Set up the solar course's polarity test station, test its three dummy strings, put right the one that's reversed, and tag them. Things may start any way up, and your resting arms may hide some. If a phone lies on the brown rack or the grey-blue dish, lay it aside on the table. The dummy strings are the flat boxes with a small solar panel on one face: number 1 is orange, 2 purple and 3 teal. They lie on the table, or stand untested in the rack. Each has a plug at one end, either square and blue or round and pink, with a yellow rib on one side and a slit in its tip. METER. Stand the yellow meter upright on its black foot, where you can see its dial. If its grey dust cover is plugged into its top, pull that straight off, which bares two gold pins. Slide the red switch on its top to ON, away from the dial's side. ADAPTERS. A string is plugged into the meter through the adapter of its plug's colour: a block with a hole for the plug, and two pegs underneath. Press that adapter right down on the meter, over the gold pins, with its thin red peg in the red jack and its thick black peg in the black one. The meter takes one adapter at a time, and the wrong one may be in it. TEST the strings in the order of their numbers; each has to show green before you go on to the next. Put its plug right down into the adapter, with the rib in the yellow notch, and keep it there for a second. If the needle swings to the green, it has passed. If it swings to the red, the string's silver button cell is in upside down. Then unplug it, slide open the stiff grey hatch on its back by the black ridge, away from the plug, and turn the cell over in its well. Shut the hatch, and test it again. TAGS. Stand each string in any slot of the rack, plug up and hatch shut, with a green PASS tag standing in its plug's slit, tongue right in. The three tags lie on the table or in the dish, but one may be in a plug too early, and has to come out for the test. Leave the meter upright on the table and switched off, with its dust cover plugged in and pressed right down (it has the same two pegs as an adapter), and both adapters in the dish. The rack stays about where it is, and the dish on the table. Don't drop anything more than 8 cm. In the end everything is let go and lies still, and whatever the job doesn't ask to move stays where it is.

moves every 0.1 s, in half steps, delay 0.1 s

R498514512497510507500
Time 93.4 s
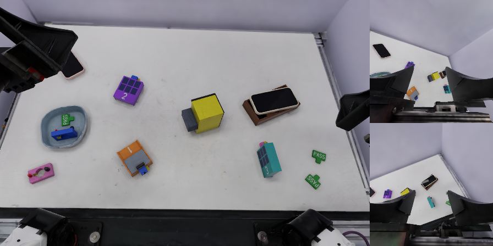C563 R578583303527530591593516467095 L449572327522516596584447490095

R493528523494518517500
R487558551487534523500
R485586574478548526500
R486612593474562522500
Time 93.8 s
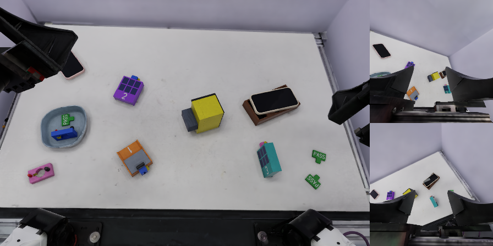C563 R576587307530536588590521461095 L449573327522516596584447490095

R488622600473570520500
R493626598480574514500
R499620594486576508500
R504614591494576500500
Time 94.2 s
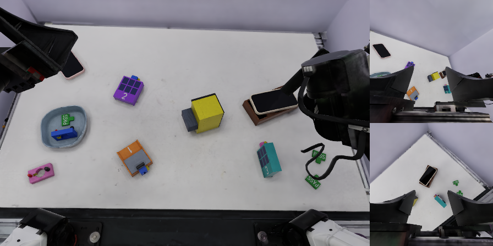C563 R570609325550556567573514433095 L449573327522516596584447490095

R509600589500574494500
R512590592505568487500
R514590595507564481500
R519592591508554479500
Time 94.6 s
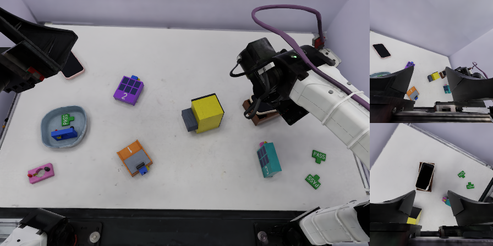C563 R568632340568561541549504413095 L449573327522516596584447490095

R523592588508546478500
R532576568508534478500
R538560557506524479500
R541534533503514482500
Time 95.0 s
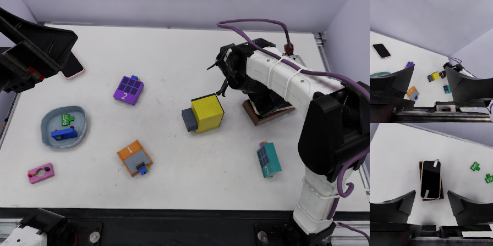C563 R568653354579557524529500404095 L449573327522516596584447490095

R542514520502508484500
R534494511503504486500
R526484510505502487500
R522484508503500486500
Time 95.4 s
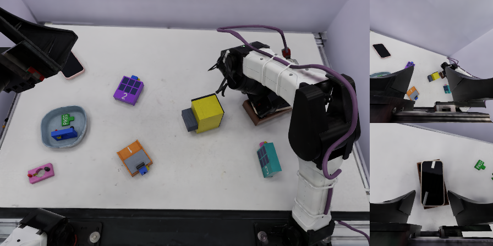C563 R571659356581556519524499403095 L449573327522516596584447490095

R521484506503500486500
R521484506503500486500
R521484506503500486500
R518486503502500488500
R515490501499500491500
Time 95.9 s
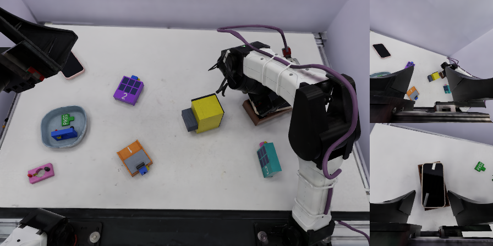C563 R572658357582553520524500403095 L449573327522516596584447490095

R509494499
R503496497
hold
hold
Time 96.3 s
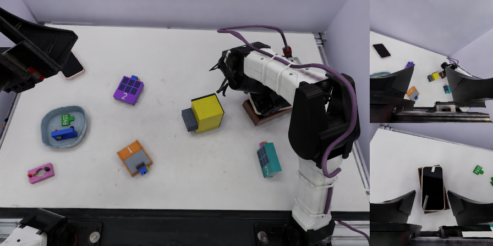C563 R574657357584550520524499403095 L449573327522516596584447490095

hold
hold
hold
hold
